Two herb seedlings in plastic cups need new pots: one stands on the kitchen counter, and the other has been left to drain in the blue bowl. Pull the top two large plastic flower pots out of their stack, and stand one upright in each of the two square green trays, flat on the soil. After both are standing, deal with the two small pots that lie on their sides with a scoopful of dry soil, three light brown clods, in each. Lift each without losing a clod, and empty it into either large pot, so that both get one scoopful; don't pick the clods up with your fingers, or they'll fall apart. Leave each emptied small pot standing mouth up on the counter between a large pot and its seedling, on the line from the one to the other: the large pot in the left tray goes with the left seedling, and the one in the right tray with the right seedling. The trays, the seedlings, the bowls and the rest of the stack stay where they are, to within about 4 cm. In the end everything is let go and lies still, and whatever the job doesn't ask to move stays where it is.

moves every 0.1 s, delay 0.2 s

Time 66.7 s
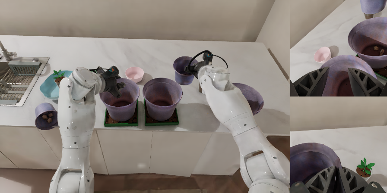C547 R566649438503547588600507493003e589639309 L478653414544557569559540430030e448660304

R513515509495512502497 L465519494504506513500
R511517509496511502497 L468518493504506512500
R509522507497510502497 L467517493504506511500
R508528506497508502497 L466517493504506511500e468501485
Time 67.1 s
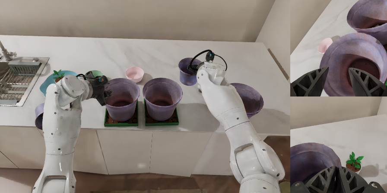C547 R573655442517553583596508475003e582638313 L465660411541560569545552427031e436662300

R506532505496507502497 L465517494504505511500e466499485
R503532503497505501497 L466518493504505512500
R498530502 L468518493504506512500
R497531500499501500497 L467518493504506511500
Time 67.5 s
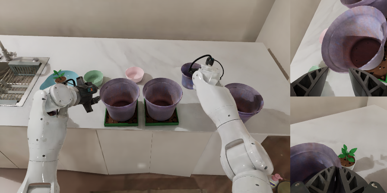C547 R577666444526557578592509463003e576638316 L451666408538562569529563428031e425663294

R498533499 L466517494504506511500
R496532499 L465518493504505511500e475495483
R496531498 L465518493504505511500e476494483
R497532498 L466520492503506512500
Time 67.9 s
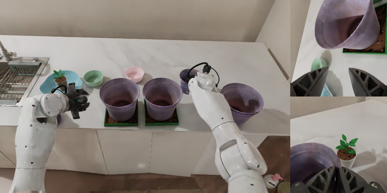C547 R577677444527557577592509461003e573641316 L438673406534563570512571430031e417663288

R497532498 L467519493503506511500
R496532498 L466518493503506511500
R497523499 L465518493504505511500
R497515499 L465518493504505511500
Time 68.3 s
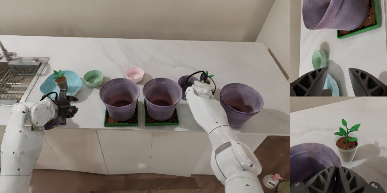C547 R577689444527557577592509461003e570643316 L426679403530564570494575434031e409661281

R498509500 L465519492503506511500
R498508500 L467517493503505510500
R499507500 L472515494503504509500
R498506500 L478512495502504507500
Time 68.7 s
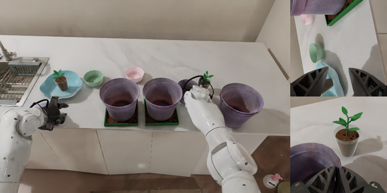C547 R576695444527558577592509461003e568644316 L412686400526565572476576440031e404659276

R498505500 L482510496502503505500
R498503500 L485508497501502504500
R499502500 L491506497500501503500
R499502501 L493503498501501503500
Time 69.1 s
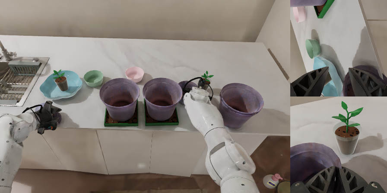C547 R576697443527558577592509461003e567644316 L404690398523564573466576444031e401658273

R499502501 L494504498501502503500
R498501501 L493504498
R498500501 L492505499500501502500
R498501500 L492504499501501503500
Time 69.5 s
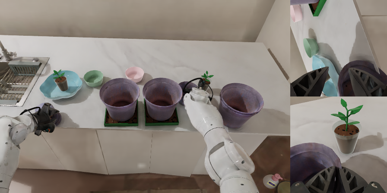C547 R576698443527558577592509461003e566644317 L401692398522564573463575445031e400657272

L493504498501501503500
L495503498
R499501501500500500523 L498502499
R499501501500500500523
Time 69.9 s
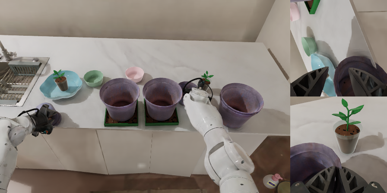C547 R576698444527558577592509461003e566644317 L398693397521564574460574447031e399657271

R499500500500500500518
R499498501
R499499500
hold
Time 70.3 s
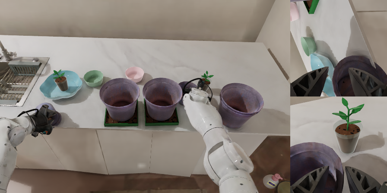C547 R576699444527558577592509461025e566644317 L398693397521564574459574447031e399657271

hold
hold
hold
hold
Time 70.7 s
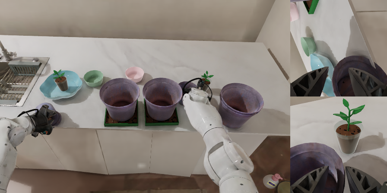C547 R576698444527558577592509461025e566644316 L398693397521564574459574447031e399657271

hold
R500491498 L498502506
R499481497 L496504511
R499471495501498500506 L496504515
R499466492502497499506 L495503515
R501466490502498499500 L496503515
R500468487503495497517 L496502512500499499496
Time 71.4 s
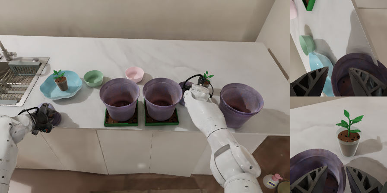C547 R575690442526558577592509462029e572645314 L396695401521565573459574447031e400656275

R499468484505492496516 L497502511
R501469481505492495510 L496501510
R503472481505492495518 L498501509
R501476484505492496517 L498501507
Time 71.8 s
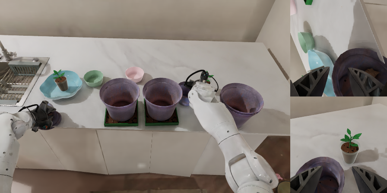C547 R573676437522552582595507471045e583647308 L394696406520565574460574446028e402655281

R502482486503494497510e517504484 L499501506
R502486489502496497500e512503488 L499501504
R500490491502496498500 L500500504
R499495494501497499500 L500500503
